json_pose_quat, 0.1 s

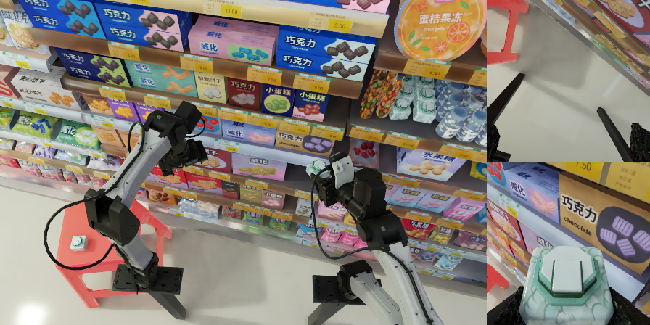R 240 -194 491, 79 47 -40, 51 -86 -1, 52. L 285 199 424, 16 -2 -99, 44 -89 9, 90. Camera -262 -10 1315, 54 3 -84, 6 -100 0
{"right": {"position": [0.240, -0.194, 0.491], "rotation": [0.147, -0.808, -0.219, -0.527], "gripper": 0.052}, "left": {"position": [0.285, 0.199, 0.424], "rotation": [0.028, 0.970, 0.230, 0.075], "gripper": 0.090}}

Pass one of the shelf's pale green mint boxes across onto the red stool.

{"right": {"position": [0.245, -0.166, 0.483], "rotation": [0.160, -0.784, -0.225, -0.556], "gripper": 0.011}, "left": {"position": [0.275, 0.173, 0.411], "rotation": [0.031, 0.957, 0.288, 0.018], "gripper": 0.089}}
